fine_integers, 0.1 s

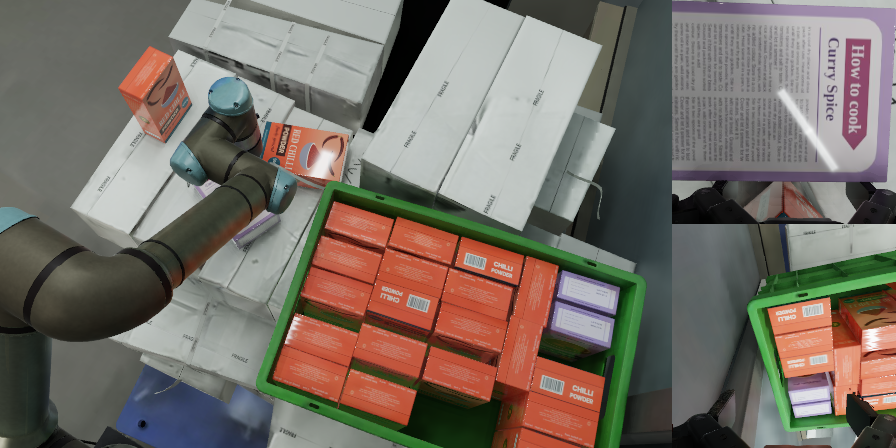R 373 -375 430, 47 -1 -88, 2 100 1, 88. L 679 418 28, 0 0 -100, 41 91 0, 88. Camera 244 -30 1271, 31 17 -93, 47 -88 0
37304,-37527,43013,345,26496,-6,8758,67906,41817,2809,-6650,-30704,-4,8760

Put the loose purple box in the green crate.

37305,-37527,43016,345,26496,-6,8760,65935,43428,2791,-5006,-31003,2,8727
